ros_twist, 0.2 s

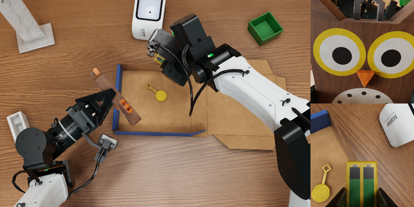R 421 30 110, 41 41 -81, 83 -53 16, 30. L 288 159 222, 63 -77 6, 25 13 -96, 77. Camera 35 39 905, 32 3 -95, -1 -100 -4

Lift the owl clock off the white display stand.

right_twist: {linear: {x: -0.228, y: -0.050, z: -0.062}, angular: {x: -0.16, y: 0.38, z: 0.83}}
right_gripper: {position: 0.023}
left_twist: {linear: {x: 0.000, y: 0.000, z: 0.000}, angular: {x: 0.00, y: 0.00, z: 0.00}}
left_gripper: {position: 0.056}
